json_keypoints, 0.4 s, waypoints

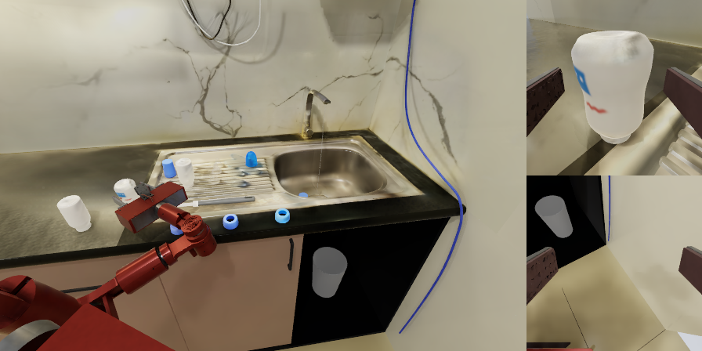R 415 -361 -113, 74 -2 -67, -1 -100 2, 94. L 489 624 70, 24 96 -14, 97 -24 1, 79. Base. Head 23 34. Camera 101 21 529, 76 33 -56, 39 -92 -1
{"right": {"points": [326.5, -358.5, -32.1, 415.6, -304.1, -114.3, 414.6, -418.1, -111.7]}, "left": {"points": [460.3, 508.4, 86.6, 537.2, 611.5, 70.1, 441.6, 635.6, 69.2]}, "base": [0.0, 0.0, 0.000], "head": [0.398, 0.598]}

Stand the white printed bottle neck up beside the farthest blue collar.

{"right": {"points": [327.5, -357.3, -31.2, 415.7, -303.1, -114.4, 414.7, -417.0, -111.6]}, "left": {"points": [464.8, 524.6, 77.1, 522.3, 632.7, 60.5, 465.1, 647.0, 60.0]}, "base": [0.0, 0.0, -0.001]}
